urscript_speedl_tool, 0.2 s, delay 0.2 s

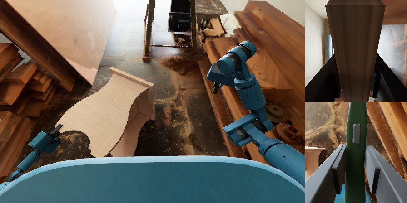R 347 519 490, 16 92 36, 90 1 -43, 21. L -582 766 360, 42 0 91, 0 100 0, 23. Base. Camera 1263, 0 81 59, 100 1 0

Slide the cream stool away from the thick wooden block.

speedl(in_tool([0.000, 0.000, 0.000, 0.00, 0.00, 0.00]), a=5) # right
rq_move(255) # right
speedl(in_tool([-0.022, -0.003, -0.004, -0.01, -0.01, 0.00]), a=5) # left
rq_move(198) # left
set_base([0.000, 0.000, 0.00])
